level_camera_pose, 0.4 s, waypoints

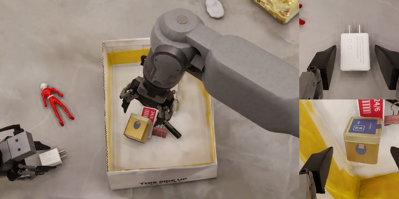R -20 966 369, -23 97 -11, 90 17 -40, 69. L -227 1033 296, 60 76 23, 35 0 -94, 49. Camera 1055, 0 92 39, 100 0 0
R495742342477597489590517460069 L443758324560576523535500406049

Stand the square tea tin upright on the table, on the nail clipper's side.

R495748341477597489590516459070 L442750324560576523535500406052
